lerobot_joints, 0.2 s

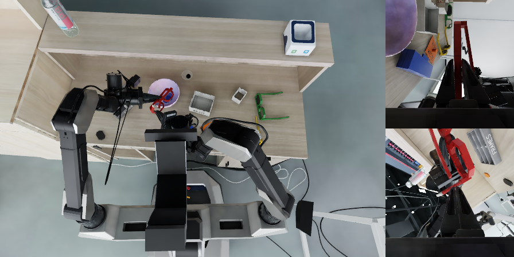R joints 58 128 -55 -67 -21 114, 346 87 210, 74 59 -32, -55 26 -79, 0. L joints -11 128 -72 -23 -67 -44, 430 100 170, 9 -97 -24, 4 -24 97, 10. Camera 30 -49 1002, 30 0 -95, -2 -100 -1
{"right_j1.pos": 57.7, "right_j2.pos": 127.9, "right_j3.pos": -55.3, "right_j4.pos": -67.3, "right_j5.pos": -20.7, "right_j6.pos": 113.5, "right_grip.pos": 0, "left_j1.pos": -10.5, "left_j2.pos": 128.2, "left_j3.pos": -72.2, "left_j4.pos": -22.8, "left_j5.pos": -67.2, "left_j6.pos": -43.5, "left_grip.pos": 9}

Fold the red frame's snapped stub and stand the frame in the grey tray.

{"right_j1.pos": 59.1, "right_j2.pos": 129.1, "right_j3.pos": -61.8, "right_j4.pos": -62.8, "right_j5.pos": -22.6, "right_j6.pos": 113.3, "right_grip.pos": 0, "left_j1.pos": -10.5, "left_j2.pos": 128.2, "left_j3.pos": -72.2, "left_j4.pos": -22.8, "left_j5.pos": -67.1, "left_j6.pos": -43.5, "left_grip.pos": 0}
